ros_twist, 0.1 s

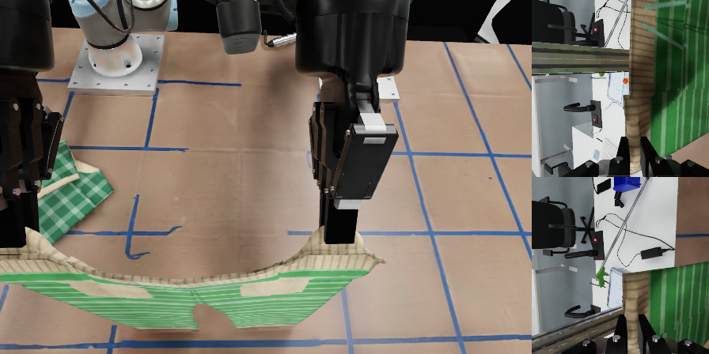R 760 -159 553, 74 1 -67, -67 0 -74, 12. L 758 82 556, 74 1 -67, -67 -1 -74, 12. Camera 860 6 810, -50 7 -86, 3 100 7

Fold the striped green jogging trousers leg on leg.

right_twist: {linear: {x: -0.040, y: -0.001, z: -0.029}, angular: {x: 0.00, y: 0.00, z: 0.00}}
right_gripper: {position: 0.000}
left_twist: {linear: {x: -0.045, y: 0.001, z: -0.035}, angular: {x: 0.00, y: 0.00, z: 0.00}}
left_gripper: {position: 0.000}
